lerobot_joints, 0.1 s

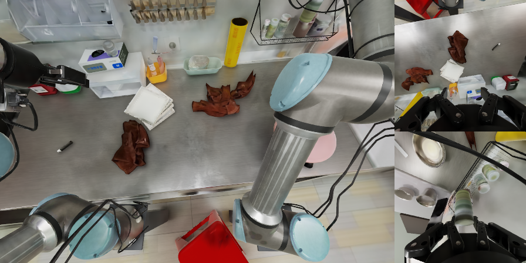R joints 78 -51 44 -118 -118 32, 858 -482 412, 40 -56 -72, 81 59 -1, 50. L joints 71 -126 113 -103 -82 -15, 376 357 415, 47 -1 -88, 3 100 1, 87. Camera 77 10 746, 43 1 -90, 1 -100 0
{"right_j1.pos": 78.0, "right_j2.pos": -50.8, "right_j3.pos": 43.6, "right_j4.pos": -118.2, "right_j5.pos": -117.9, "right_j6.pos": 32.3, "right_grip.pos": 58, "left_j1.pos": 71.3, "left_j2.pos": -126.2, "left_j3.pos": 112.6, "left_j4.pos": -103.5, "left_j5.pos": -82.0, "left_j6.pos": -14.9, "left_grip.pos": 100}

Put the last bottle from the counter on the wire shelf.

{"right_j1.pos": 78.6, "right_j2.pos": -47.2, "right_j3.pos": 39.2, "right_j4.pos": -117.2, "right_j5.pos": -118.3, "right_j6.pos": 32.9, "right_grip.pos": 12, "left_j1.pos": 71.3, "left_j2.pos": -126.2, "left_j3.pos": 112.6, "left_j4.pos": -103.5, "left_j5.pos": -82.0, "left_j6.pos": -14.9, "left_grip.pos": 100}
